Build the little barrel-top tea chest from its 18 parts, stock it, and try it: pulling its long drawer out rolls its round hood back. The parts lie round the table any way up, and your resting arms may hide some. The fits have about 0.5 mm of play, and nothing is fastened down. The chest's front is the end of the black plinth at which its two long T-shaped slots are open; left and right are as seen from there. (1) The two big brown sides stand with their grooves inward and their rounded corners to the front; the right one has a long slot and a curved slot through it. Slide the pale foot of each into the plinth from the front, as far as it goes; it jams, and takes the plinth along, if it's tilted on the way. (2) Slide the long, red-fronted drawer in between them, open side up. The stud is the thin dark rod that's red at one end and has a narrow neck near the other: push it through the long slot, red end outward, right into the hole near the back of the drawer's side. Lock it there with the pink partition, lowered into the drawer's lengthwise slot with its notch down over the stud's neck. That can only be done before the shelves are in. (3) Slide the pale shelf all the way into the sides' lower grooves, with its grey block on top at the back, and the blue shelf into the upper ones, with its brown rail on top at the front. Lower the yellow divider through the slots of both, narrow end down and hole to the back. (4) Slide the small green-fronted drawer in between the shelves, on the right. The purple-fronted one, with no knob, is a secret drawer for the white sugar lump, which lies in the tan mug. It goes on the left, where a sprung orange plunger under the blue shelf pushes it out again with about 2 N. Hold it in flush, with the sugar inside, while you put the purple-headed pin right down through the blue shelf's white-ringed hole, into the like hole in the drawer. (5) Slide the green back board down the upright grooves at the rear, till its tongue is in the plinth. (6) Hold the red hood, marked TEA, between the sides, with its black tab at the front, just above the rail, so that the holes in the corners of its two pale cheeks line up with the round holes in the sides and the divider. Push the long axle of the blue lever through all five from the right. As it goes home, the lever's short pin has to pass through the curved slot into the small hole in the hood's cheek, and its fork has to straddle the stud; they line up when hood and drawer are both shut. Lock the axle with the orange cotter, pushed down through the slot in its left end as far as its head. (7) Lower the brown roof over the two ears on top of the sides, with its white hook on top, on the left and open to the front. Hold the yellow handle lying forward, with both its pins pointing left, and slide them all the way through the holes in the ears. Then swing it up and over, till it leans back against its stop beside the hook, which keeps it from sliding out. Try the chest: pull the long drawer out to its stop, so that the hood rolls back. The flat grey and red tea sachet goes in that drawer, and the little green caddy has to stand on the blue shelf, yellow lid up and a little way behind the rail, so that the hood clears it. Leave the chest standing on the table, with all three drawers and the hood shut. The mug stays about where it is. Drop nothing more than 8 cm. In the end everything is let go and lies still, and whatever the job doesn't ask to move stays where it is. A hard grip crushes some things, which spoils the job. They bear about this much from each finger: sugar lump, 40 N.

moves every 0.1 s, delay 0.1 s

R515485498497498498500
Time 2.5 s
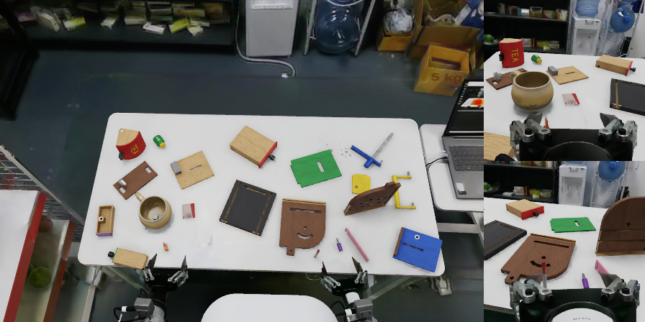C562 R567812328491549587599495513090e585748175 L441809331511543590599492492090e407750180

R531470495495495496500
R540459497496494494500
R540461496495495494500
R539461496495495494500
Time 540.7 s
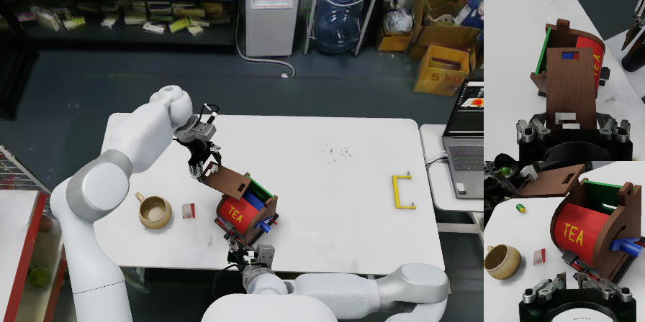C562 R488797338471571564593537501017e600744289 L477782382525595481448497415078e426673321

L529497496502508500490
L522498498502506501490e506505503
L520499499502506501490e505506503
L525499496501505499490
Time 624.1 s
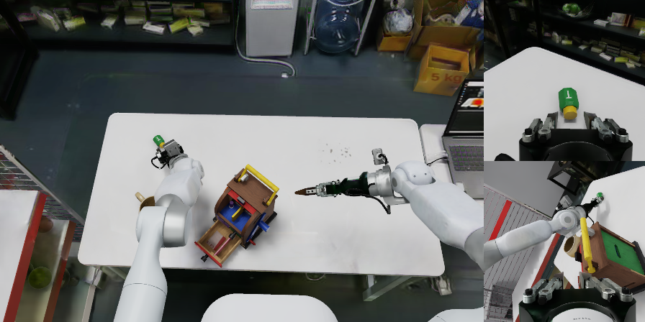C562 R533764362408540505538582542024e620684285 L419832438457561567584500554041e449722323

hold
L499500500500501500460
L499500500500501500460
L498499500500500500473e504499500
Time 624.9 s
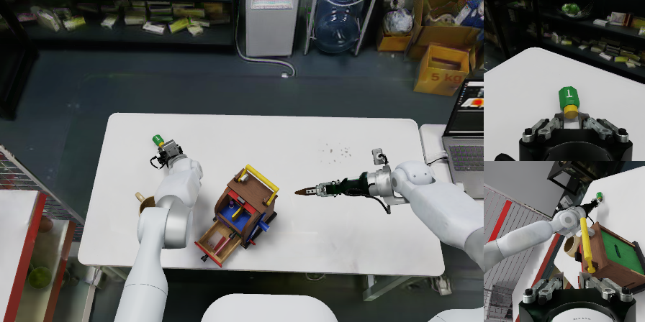C562 R533764362408540505538582542024e620684285 L419832439458561567585500553021e450723322

hold
hold
hold
hold
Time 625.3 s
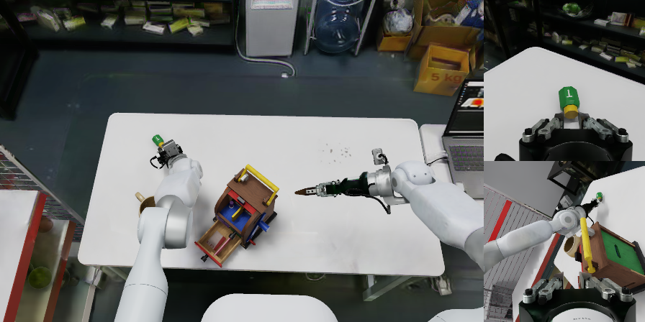C562 R533764362408540505538582542024e620684285 L419832438458561567584500554021e450722323

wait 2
L500494500
L500488500
L500484501
L501485500
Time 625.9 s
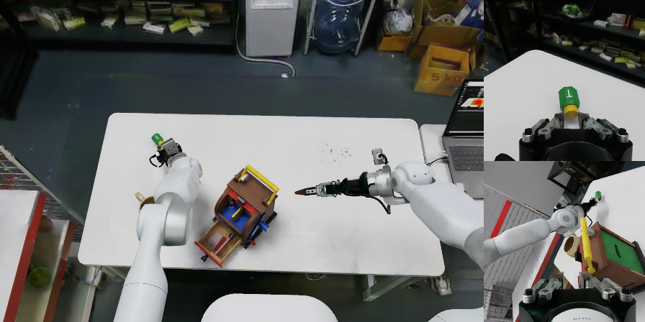C562 R533764362408540505538582542024e620684285 L419828439457561567585500553021e450715324

L504475484497497493490
L506463470495494487490
L506452466494492485490
L508455463493492485490
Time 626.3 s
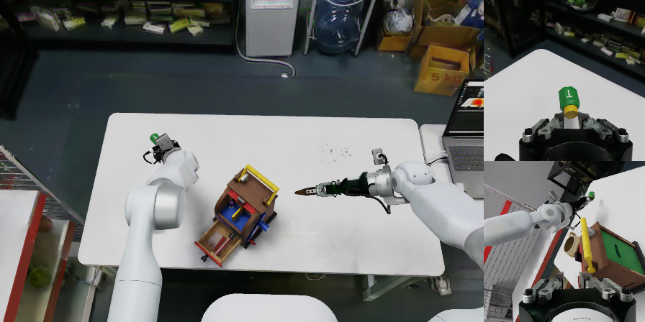C562 R533764362408540505538582542024e620684285 L420815430462570560580492559021e446693325

L511459460493493484490
L512459461493493484490e464437481
L513461461493492484490e459446477
L517463463494492483490
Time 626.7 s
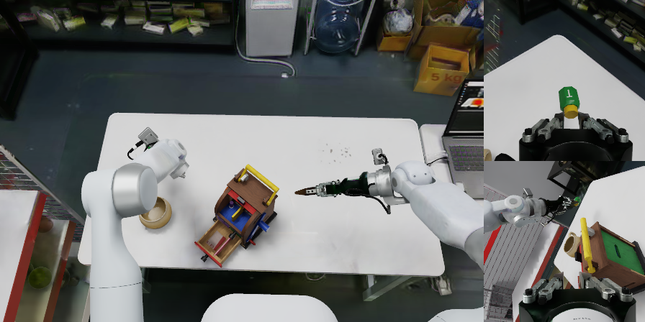C562 R533764362408540505538582542024e620684285 L423801416471582550571484568021e437669321

L520467463494492483490
L519469463494492484490
L519475467494494485490e465477475
L519480471494494486490e467484478
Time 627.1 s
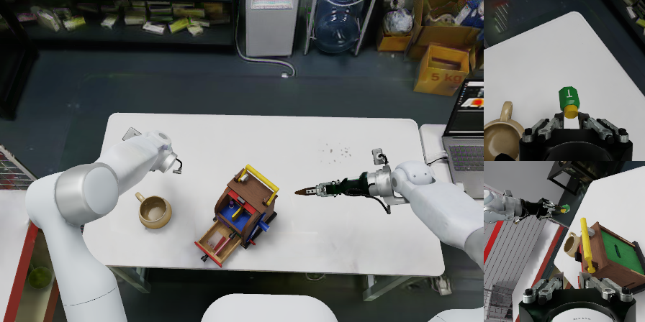C562 R533764362408540505538582542024e620684285 L430787399488592537557475579021e422653311

L517487478496495489490
L519489478496496489490
L522490472495495487490
L517491478496495490490
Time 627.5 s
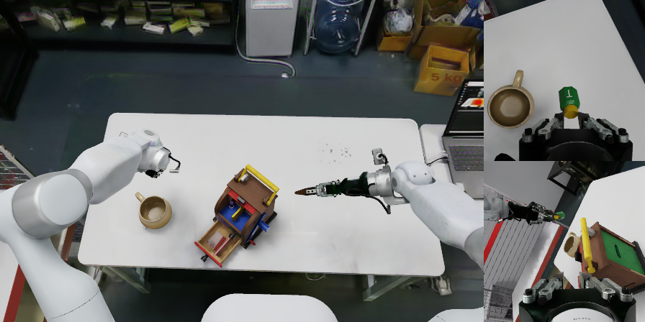C562 R533764362408540505538582542024e620684285 L437782388501595530545473585021e413649304

L520494478496496490490
L525497475495495488490
L521498478496496490490
L522500479496496490490
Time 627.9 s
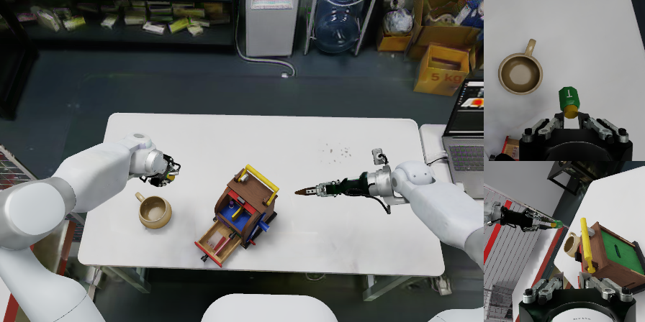C562 R533764362408540505538582542024e620684285 L444781379513596524535473589021e406648300

L526501476495495488490
L523502479496495490490
L524504480496496490490
L528507477495495488490
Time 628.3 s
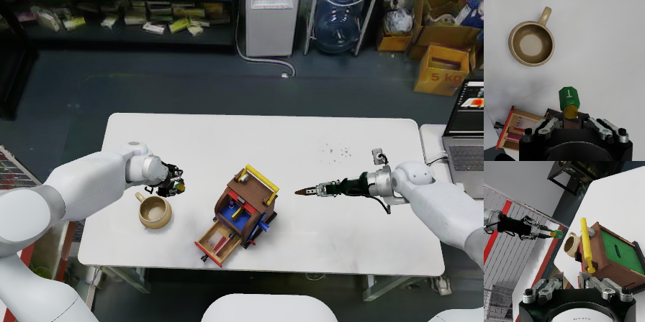C562 R533764362408540505538582542024e620684285 L453781371526595520524474593021e401650298

L527509477495495489490
L527511477495496490490
L529511477495496489490
L529513476495496489490
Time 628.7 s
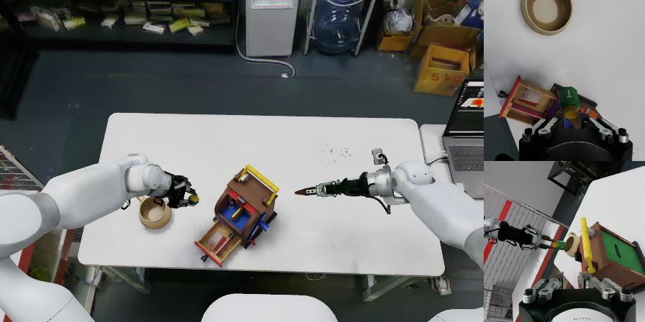C562 R533764362408540505538582542024e620684285 L462785364537591516514477596021e397654297

L529514477495495490490
L530514477495495489490
L528513477495496490490
L518510483497498493490
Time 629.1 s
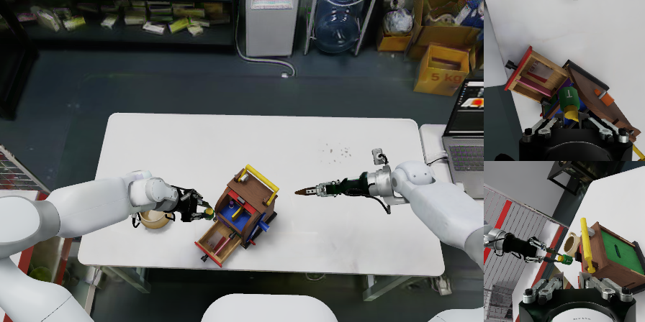C562 R533764362408540505538582542024e620684285 L473790355549586514504482598021e393660299

L516508487498499495490
L516507489497498495490
L516507488497498495490
L512506490498498495490
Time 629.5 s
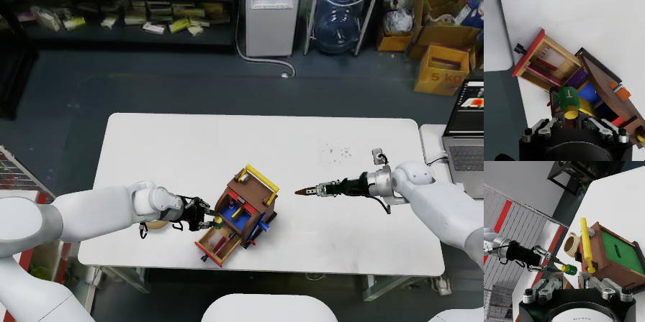C562 R533764362408540505538582542024e620684285 L480793350556582513499486599021e392664300

L510505491498499496490
L509504493498499497490
L509502494
L508502494499499497490
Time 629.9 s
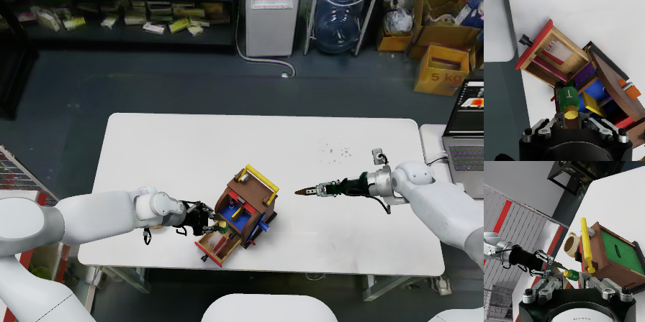C562 R533764362408540505538582542024e620684285 L482795348558580512497488599021e391667301

L508503494499499497490
L507504494
L506501495
L504500497
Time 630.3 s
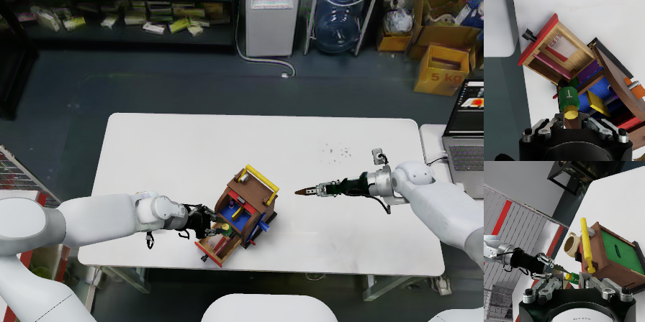C562 R533764362408540505538582542024e620684285 L485796346560579512495489599021e391668301

L502500498
L502500499
L502500499
L502500499
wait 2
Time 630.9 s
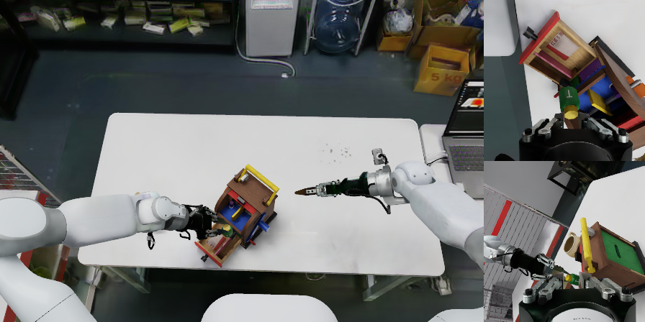C562 R533764362408540505538582542024e620684285 L485796346561579512495489599021e392669302

hold
L505500504499500499490
L509501508
L511501512
L511501512
L510501512500500499490
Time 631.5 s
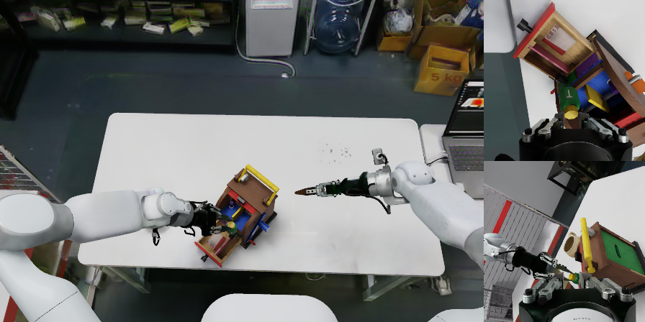C562 R533764362408540505538582542024e620684285 L490796349561578511495490599021e394670305

L510501512
L506501507
L505502506
L505503507
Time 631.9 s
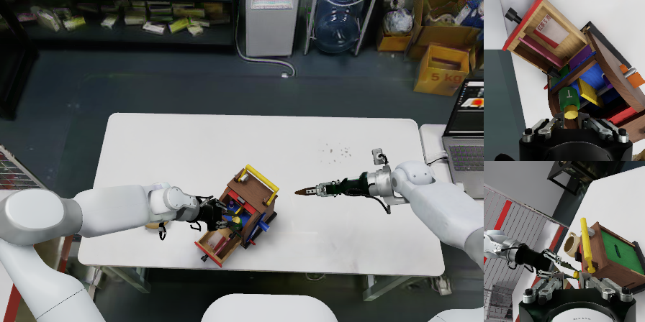C562 R533764362408540505538582542024e620684285 L493797353562578511495490599021e397671308

L506503507
L505503506
L503504505
L503505505
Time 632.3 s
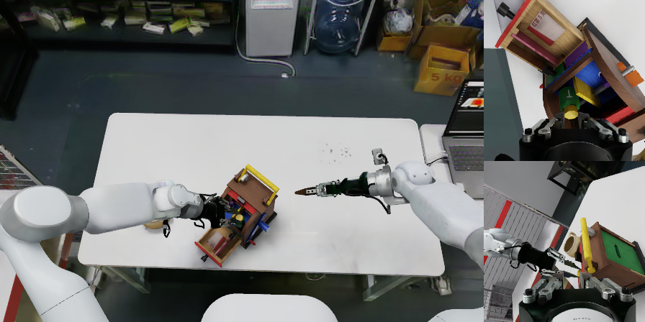C562 R533764362408540505538582542024e620684285 L495798355562578511495490599021e399672309

L503505505
L503503504
L501501502
hold
